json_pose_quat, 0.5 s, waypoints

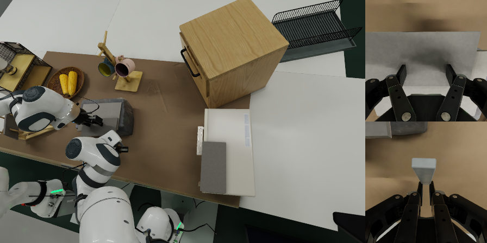R 325 -117 79, 16 4 -99, 18 -98 -1, 14. L 422 49 137, 1 -1 -100, -17 98 -1, 71. Camera 255 -583 921, 30 20 -93, 20 -97 -15
{"right": {"position": [0.325, -0.117, 0.079], "rotation": [0.011, -0.993, -0.088, -0.083], "gripper": 0.014}, "left": {"position": [0.422, 0.049, 0.137], "rotation": [0.002, -0.088, 0.996, -0.006], "gripper": 0.071}}

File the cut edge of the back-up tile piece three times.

{"right": {"position": [0.327, -0.118, 0.080], "rotation": [0.008, -0.992, -0.087, -0.088], "gripper": 0.000}, "left": {"position": [0.421, 0.050, 0.129], "rotation": [0.002, -0.088, 0.996, -0.001], "gripper": 0.070}}
